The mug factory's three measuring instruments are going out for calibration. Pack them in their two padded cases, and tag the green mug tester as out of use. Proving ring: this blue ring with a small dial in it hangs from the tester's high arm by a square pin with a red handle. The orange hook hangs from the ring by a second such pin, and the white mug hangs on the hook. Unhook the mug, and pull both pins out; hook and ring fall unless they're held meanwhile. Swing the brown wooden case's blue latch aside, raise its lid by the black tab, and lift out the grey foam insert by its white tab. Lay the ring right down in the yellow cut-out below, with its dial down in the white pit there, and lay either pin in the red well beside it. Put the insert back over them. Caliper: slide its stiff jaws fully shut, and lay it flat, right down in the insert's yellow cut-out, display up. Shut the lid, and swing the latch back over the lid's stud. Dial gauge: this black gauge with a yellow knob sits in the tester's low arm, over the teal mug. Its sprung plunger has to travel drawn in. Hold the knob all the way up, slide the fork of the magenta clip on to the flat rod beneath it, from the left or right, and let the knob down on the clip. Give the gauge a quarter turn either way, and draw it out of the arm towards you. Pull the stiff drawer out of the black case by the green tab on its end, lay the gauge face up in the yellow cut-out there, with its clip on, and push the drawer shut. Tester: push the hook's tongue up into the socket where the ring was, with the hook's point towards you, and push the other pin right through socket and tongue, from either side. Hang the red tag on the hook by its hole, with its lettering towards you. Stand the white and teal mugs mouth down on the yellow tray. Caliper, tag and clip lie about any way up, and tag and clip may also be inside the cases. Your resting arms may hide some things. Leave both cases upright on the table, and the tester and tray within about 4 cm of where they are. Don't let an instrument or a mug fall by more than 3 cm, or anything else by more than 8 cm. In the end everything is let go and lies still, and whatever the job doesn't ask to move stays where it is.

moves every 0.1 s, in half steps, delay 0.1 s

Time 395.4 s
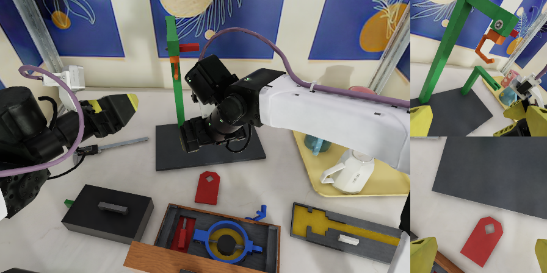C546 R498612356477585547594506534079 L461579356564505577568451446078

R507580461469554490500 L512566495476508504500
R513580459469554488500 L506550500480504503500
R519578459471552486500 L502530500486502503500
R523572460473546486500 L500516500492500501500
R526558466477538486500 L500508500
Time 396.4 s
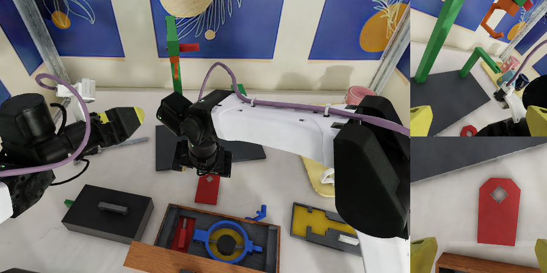C546 R496630348497595530599507488079 L462588355568515572566445449078

R521548488491504487500
R521546490493502486500
R523546488493502488500
R523544488493502486500
R523540488493502488500
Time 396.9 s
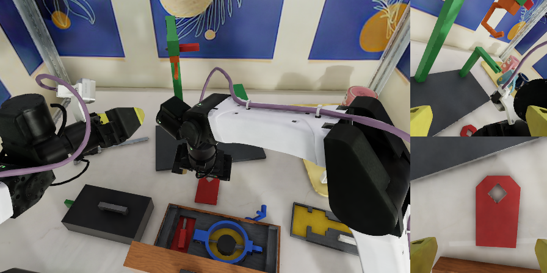C546 R496633348499596529599506485079 L462588355568515572566445449078

R521536490493500488500
R521534490493500488500
R521534490493500488500
R521534490495500488500
R519530491495500490500
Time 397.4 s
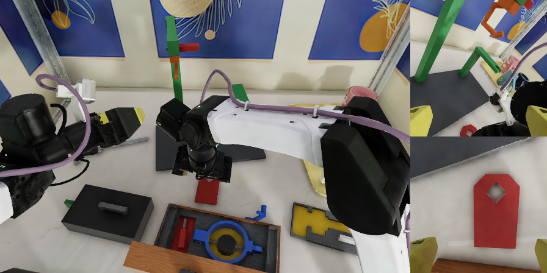C546 R497635347500596527599505484079 L462588355568515572566445449078

R516518495497500492500
R506504502
R504498504
R504498504
R502498504
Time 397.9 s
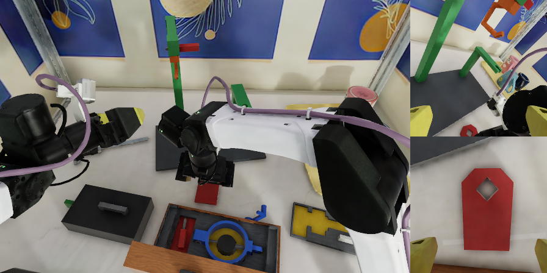C546 R499638346503597526599501484079 L462588355568515572566445449078

hold
hold
R497514508
R495528514502498504500
R495540516
R497540516
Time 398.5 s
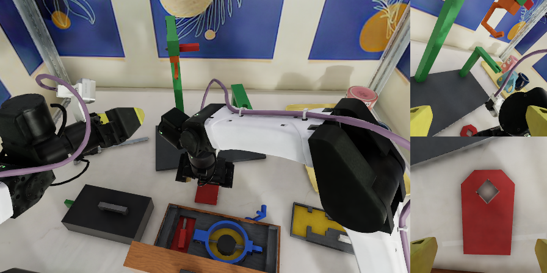C546 R499640347504597526599501484079 L462588355568515572566445449078

R499534518
R499520516
R501518512500500502500
R503518508
R504522506
